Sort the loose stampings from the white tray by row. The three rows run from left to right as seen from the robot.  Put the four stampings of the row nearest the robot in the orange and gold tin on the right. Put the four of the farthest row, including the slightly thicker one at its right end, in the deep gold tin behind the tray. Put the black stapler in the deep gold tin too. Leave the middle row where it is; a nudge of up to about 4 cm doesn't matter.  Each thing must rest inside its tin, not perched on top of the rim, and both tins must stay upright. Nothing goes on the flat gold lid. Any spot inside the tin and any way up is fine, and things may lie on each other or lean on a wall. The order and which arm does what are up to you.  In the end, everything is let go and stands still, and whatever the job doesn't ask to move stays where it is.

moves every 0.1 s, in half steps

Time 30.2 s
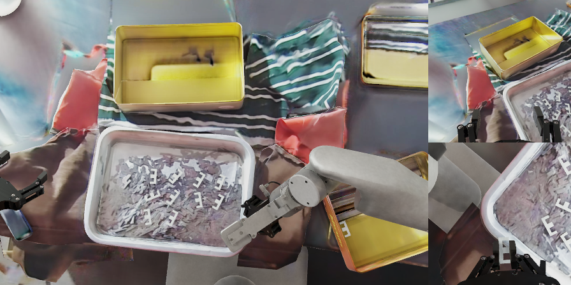C579 R526737246464589473439499579013e626665240 L424687272539556573589499454071e425681157

R574490501502496498500
R574490501500496498500
R574488499500494498500
R574488499502496498500
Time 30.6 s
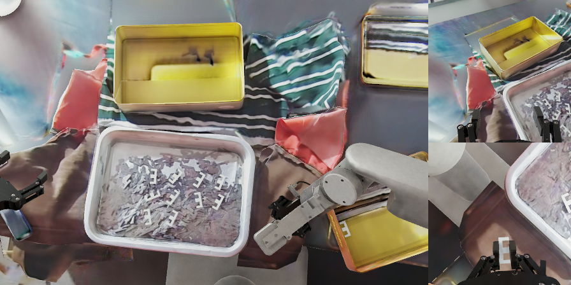C579 R540734245466589471435500576013e635659232 L424687272539556573589499454071e425681157

R574490499502496498500e541456457
R576490499502496498500e537454458
R574488503504496498500
R574488501502496498500
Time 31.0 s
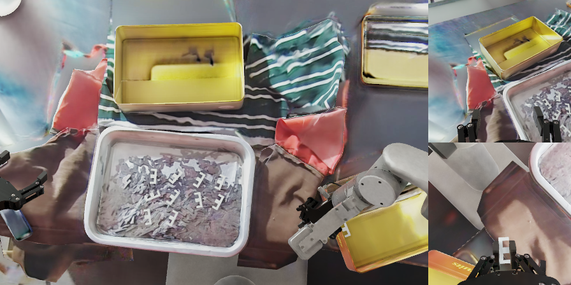C579 R553733245468590471432500574013e642653224 L424687272539556573589499454071e425681157

R574492499502496498500
R574496499502496498500
R574500497502496498500
R574510499502496498500
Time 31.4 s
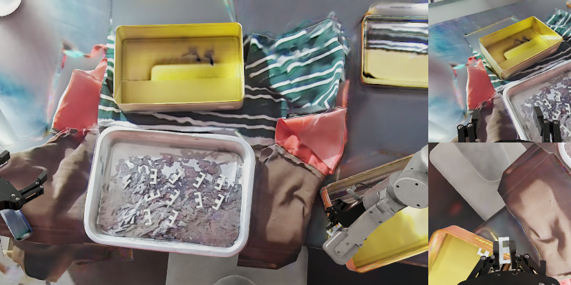C579 R569732244470591470428499570013e647649213 L424687272539556573589499454071e425681157

R572518499500496498500e514480463
R564532498500496498500e508486475
R556538504502496498500
R534526500
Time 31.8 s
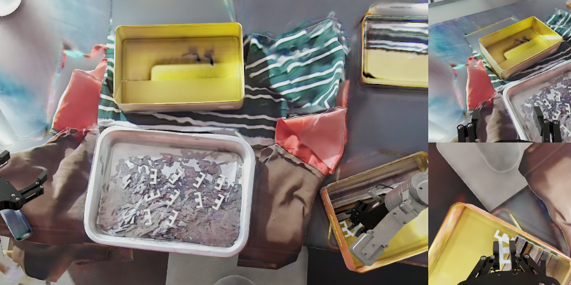C579 R580737244472591469425500567013e648647209 L424687272539556573589499454071e425681157

R522528497500500498500
R518534499500498500500
R518534497500498500500
R514528497
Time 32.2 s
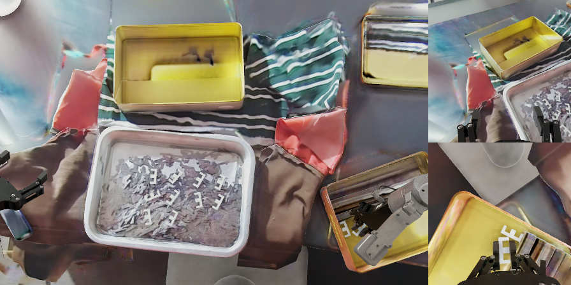C579 R585744244473591470425500566013e648648209 L424687272539556573589499454071e425681157

R508516496498498500500e499492510
R506514498e497492514
R506512506
R504512504502498498500
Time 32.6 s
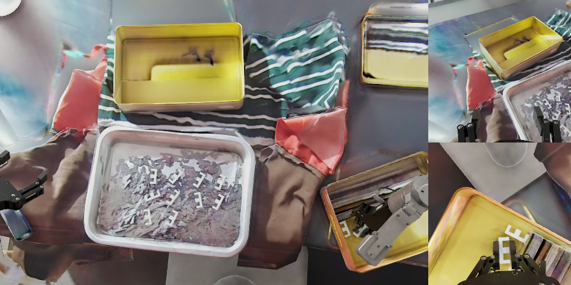C579 R586747243473591469424500565013e648647210 L424687272539556573589499454071e425681157

R504512500
R502512500
R502508500
R502504498500498500510
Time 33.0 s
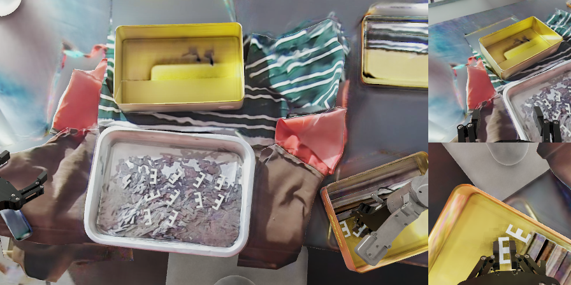C579 R587749243474591469423500564014e648647211 L424687272539556573589499454071e425681157

R500502498500498500510
R500496500500500500507e500488504
R500492500e500486504
R500490504
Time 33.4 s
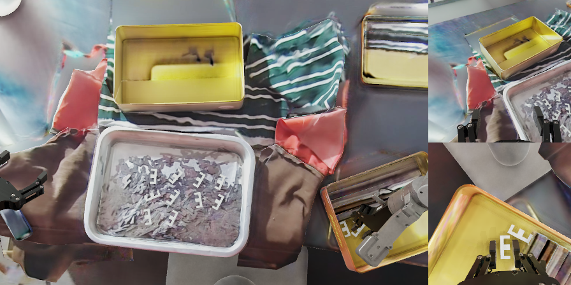C579 R587748243474591469423500564021e648646211 L424687272539556573589499454071e425681157

R498496502
hold
hold
R494486500500506500500
R488474501500510500500
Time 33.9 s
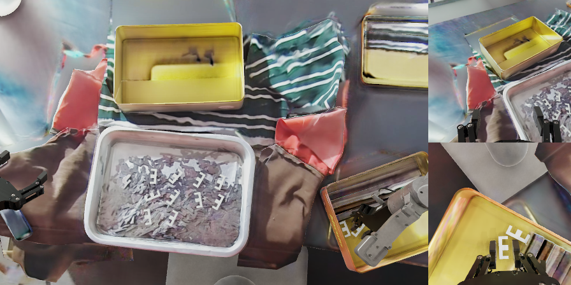C579 R586747243474591469424501565021e648646211 L424687272539556573589499454071e425681157

R476456506502516500500
R466446506502522500500
R454450507502522500500
R448458505502522500500
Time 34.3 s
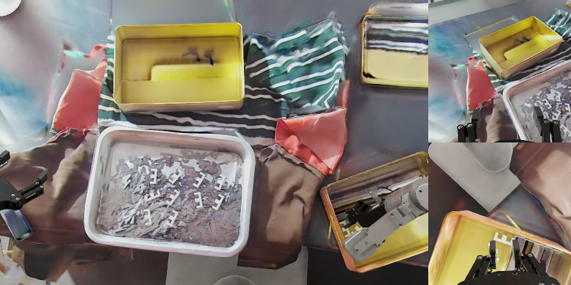C579 R578737244470592474437501577021e649644208 L424687272539556573589499454071e425681157

R440470504502522500522
R434480506502522500522
R430488504500520500515
R428496503500520500500
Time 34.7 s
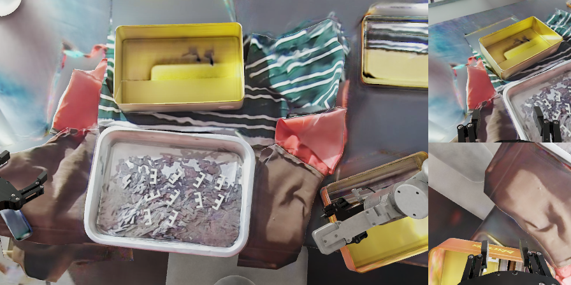C579 R565733245466592480452501588042e647644213 L424687272539556573589499454071e425681157

R428502501500520500500
R428504499500518500500
R430506498500518500500
R428508499500520500500
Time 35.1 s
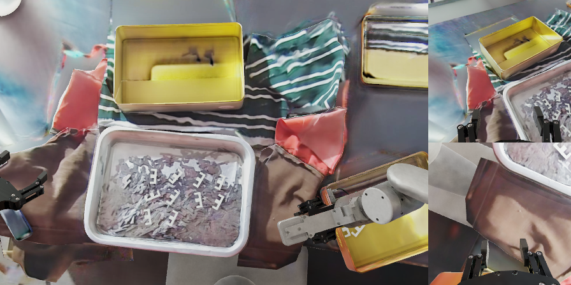C579 R552734246464592486465501594043e644646221 L424687272539556573589499454071e425681157

R428510497500520500500
R428510497500518502500
R428510497498520502500
R428510495498520500500
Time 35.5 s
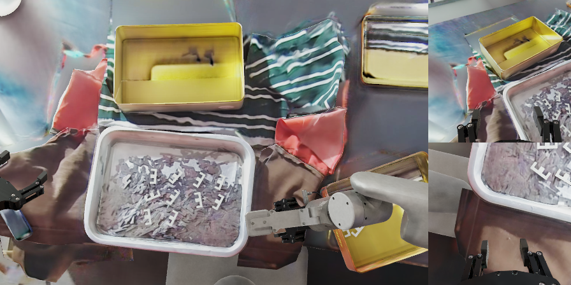C579 R537736248462592493483500599043e637654231 L424687272539556573589499454071e425681157

R428510495500520500500
R426510497500520500500
R426512495498520502500
R424510495496520502500
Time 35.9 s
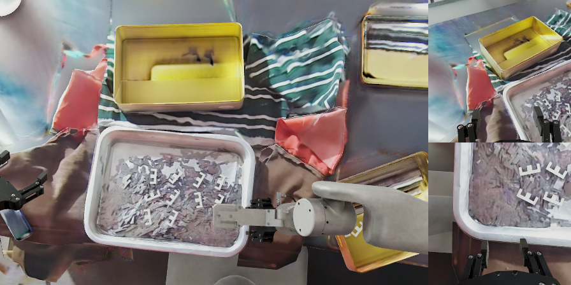C579 R523738249462593501500499600043e627668238 L424687272539556573589499454071e425681157

R425510493496522502500
R421510493498522502500
R428508499500520500500e428522541
R426506503502520500500
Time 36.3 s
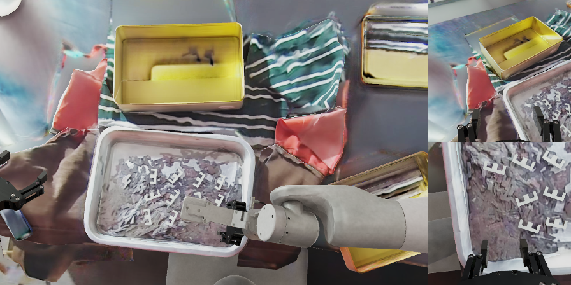C579 R509740249463593506517500598043e613677243 L424687272539556573589499454071e425681157

R426506503502520500500
R424506495498520502500e421534517
R430504496498520502500e428508527
R444502502500516500500
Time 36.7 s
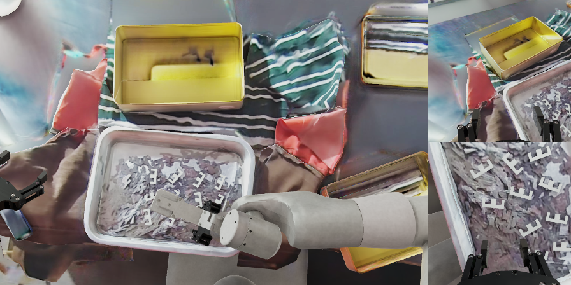C579 R495741249464593512532501595043e599683247 L424687272539556573589499454071e425681157

R454500503500512500500
R472502500500506500500e470476526
R478502497500506500500e474464530
R481498509504506498500
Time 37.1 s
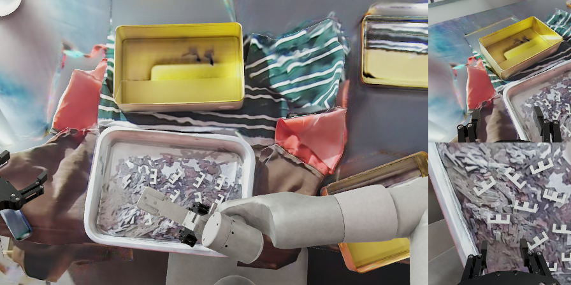C579 R490742249465593513538501593043e593680250 L424687272539556573589499454071e425681157

R478498505502506500500
R480500501500506500500
R484502501e479474519
R484502499500504500500e479468521
